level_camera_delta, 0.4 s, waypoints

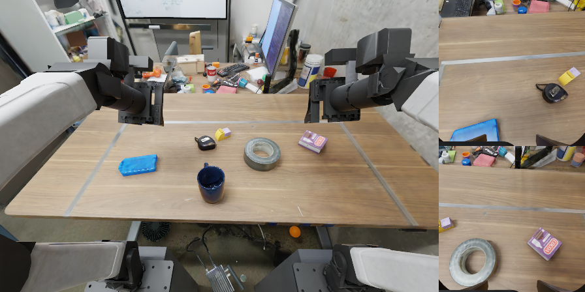R 275 315 393, -4 66 75, 100 0 5, 65. L -206 332 409, 6 70 72, 100 1 -9, 65. Camera 545, -1 73 69, 100 1 0

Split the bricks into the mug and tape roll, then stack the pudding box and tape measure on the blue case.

R469520513500469502498 L547548538497531499497
